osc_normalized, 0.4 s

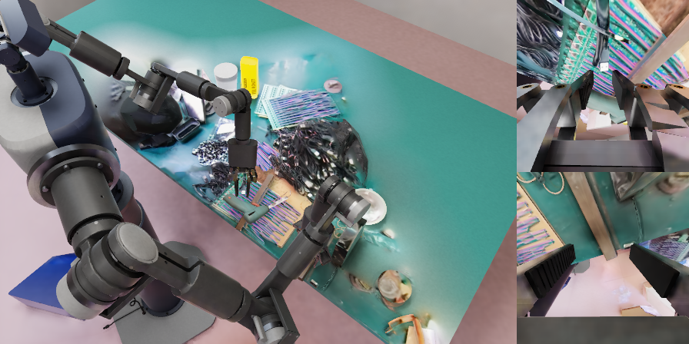R 444 -420 78, -6 0 -100, 1 -100 0, 75. L 395 -115 33, -21 -29 -93, 82 -58 0, 29. Camera 98 -744 1125, 29 50 -82, 86 -51 -1

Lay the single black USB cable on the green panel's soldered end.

[0.000, 0.000, 0.000, 0.000, 0.000, 0.000, -1.00, 0.002, 0.006, 0.045, 0.000, 0.000, 0.000, 0.13]
